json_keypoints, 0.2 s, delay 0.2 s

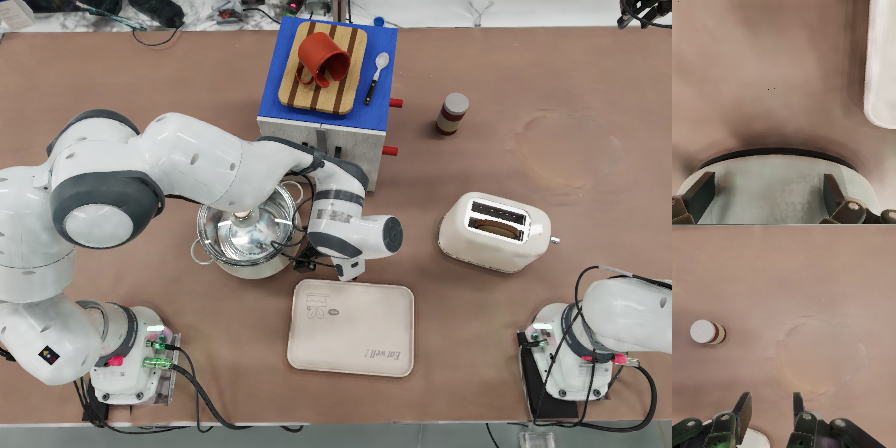R 509 -530 478, 16 -5 -99, 0 -100 5, 35. L 221 124 47, 20 59 -78, -94 33 1, 85. Camera -89 23 1036, 35 0 -94, -1 -100 0
{"right": {"points": [489.7, -523.7, 596.6, 509.1, -501.9, 477.0, 509.3, -557.2, 479.8]}, "left": {"points": [197.0, 52.6, 141.1, 171.1, 140.8, 48.0, 270.1, 106.5, 46.8]}}

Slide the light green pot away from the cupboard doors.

{"right": {"points": [450.1, -474.4, 552.0, 480.7, -458.7, 433.7, 479.8, -513.9, 439.2]}, "left": {"points": [206.0, 75.9, 139.7, 180.2, 165.2, 47.4, 279.8, 132.6, 47.5]}}
